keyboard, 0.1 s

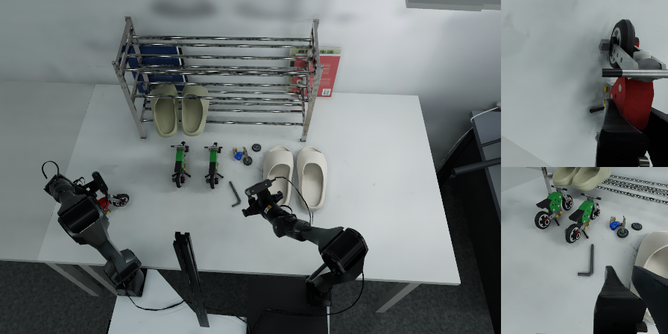R -5 1232 622, -40 55 74, 88 -1 48, 27. L -543 1289 602, 20 97 12, 57 -1 -82, 23. Camera 1351, -1 86 51, 100 1 0

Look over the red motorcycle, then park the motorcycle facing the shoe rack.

R> x1 L> r3 x23
